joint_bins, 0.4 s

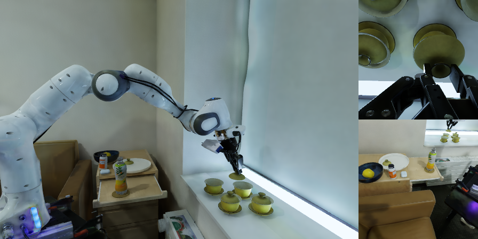R joints -34 49 -2 -76 -1 146 0, 681 -475 205, 27 -22 -94, 59 81 -2, 28. Camera -204 -847 558, 77 62 -13, 62 -78 -1

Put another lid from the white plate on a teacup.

127 135 129 133 128 129 127 0
